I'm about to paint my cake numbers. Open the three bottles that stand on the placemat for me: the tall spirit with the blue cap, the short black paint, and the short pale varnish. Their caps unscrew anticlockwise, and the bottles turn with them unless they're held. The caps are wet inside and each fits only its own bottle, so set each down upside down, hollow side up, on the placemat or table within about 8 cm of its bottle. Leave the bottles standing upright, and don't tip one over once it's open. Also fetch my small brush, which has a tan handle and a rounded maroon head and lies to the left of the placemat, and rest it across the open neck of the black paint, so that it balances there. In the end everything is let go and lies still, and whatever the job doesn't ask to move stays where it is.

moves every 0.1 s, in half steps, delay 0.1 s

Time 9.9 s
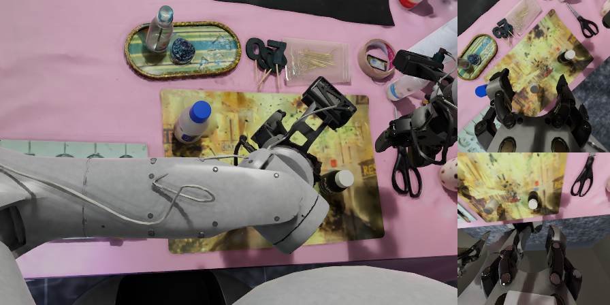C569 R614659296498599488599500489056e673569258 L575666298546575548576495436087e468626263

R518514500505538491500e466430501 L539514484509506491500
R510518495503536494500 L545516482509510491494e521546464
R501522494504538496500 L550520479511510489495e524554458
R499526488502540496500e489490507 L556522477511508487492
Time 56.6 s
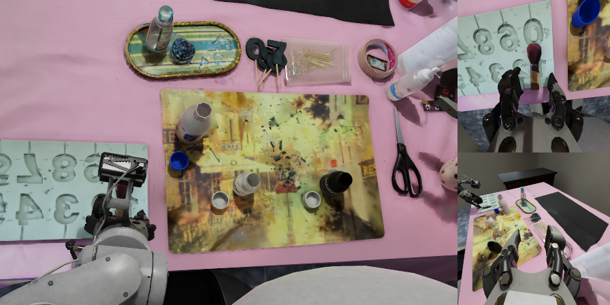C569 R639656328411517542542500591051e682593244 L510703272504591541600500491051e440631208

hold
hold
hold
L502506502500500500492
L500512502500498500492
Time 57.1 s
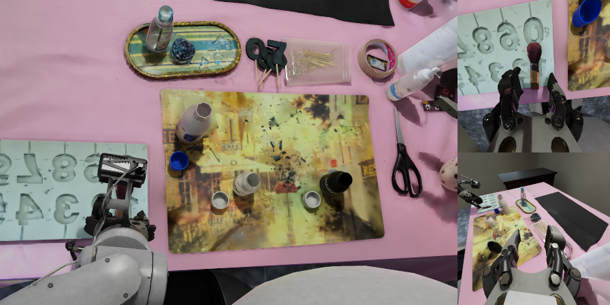C569 R639656328411517542542500591051e682593244 L510703272504591541600500491050e440631207

L498520502500498500491
L500526500498498500495e527522465
L500522498e530524457
L497518494
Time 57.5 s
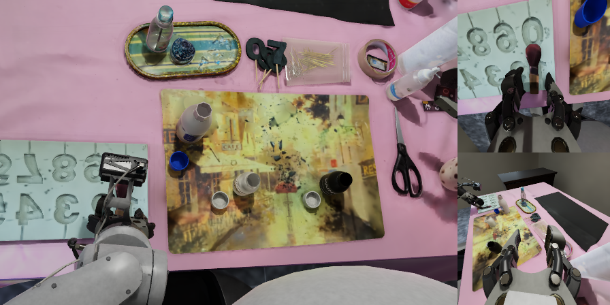C569 R639657328411517542542500591051e682593244 L510706273503591541600500491040e443634204

L496510498500500500467
L498504500500500500467
L498502498500500500478e516508478
L498502498500500500488e514508479
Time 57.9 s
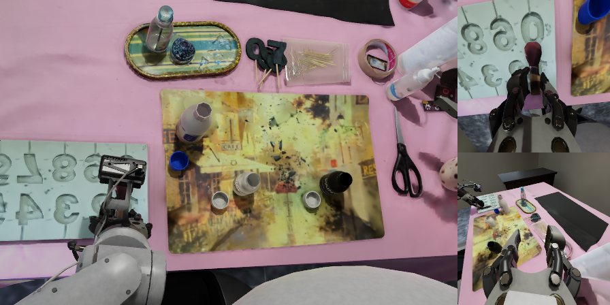C569 R639657328411517542542500591051e682593244 L510708273504591541600500491019e445635201

L500504496498498500488
L500502498498498500488
hold
hold
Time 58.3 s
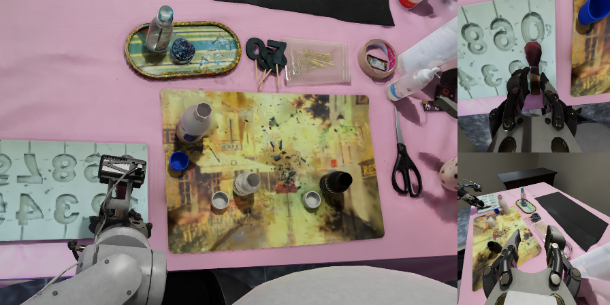C569 R639657328411517542542500591051e682593244 L510708273503591541600500492019e447636199

hold
hold
hold
hold
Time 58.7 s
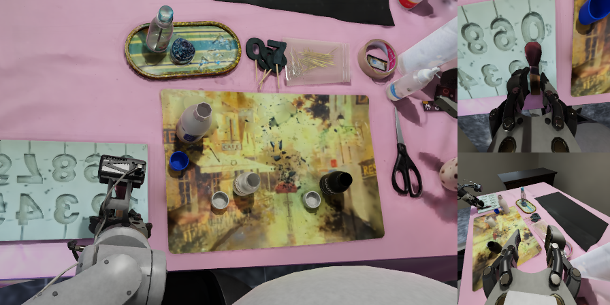C569 R639657328411517542542500591051e682593244 L510708273503591541600500492019e447636199

L500492500
L500484500
L515462507502506500490
L532444515504512500490e520516500
L561434527504522500490e536534517
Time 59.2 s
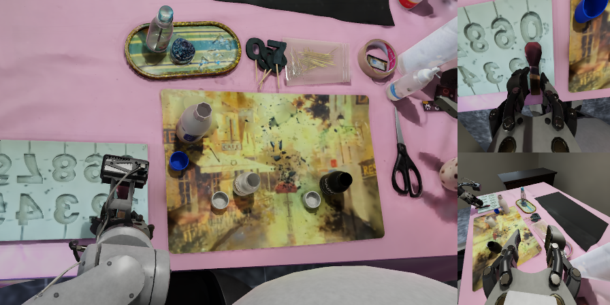C569 R639657328411517542542500591051e682593244 L512704272504592539599501489019e447637200

L583432529502528498490
L598428539504534498490
L604428541506536497490
L610440542506538495490
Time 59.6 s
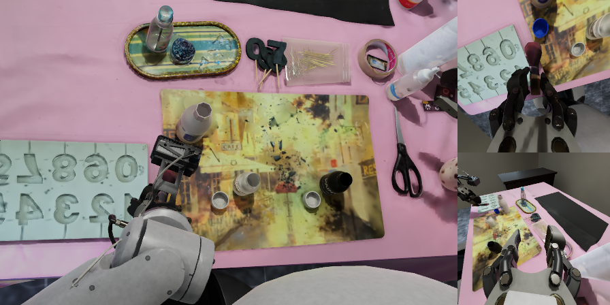C569 R639657328411517542542500591051e682593244 L528692276511592537595501469019e455643211

L610454540504538498490
L614472540504540498490
L611480550508544501490
L618490539502542500490
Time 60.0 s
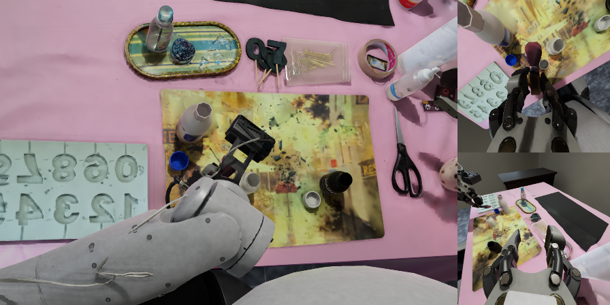C569 R639657328411517542542500591051e682593244 L550685283523592532582500443019e465645233

L620492539502542498490e576484589
L618494539502540498490e574472590
L614494542504542500490
L618492539504542500490
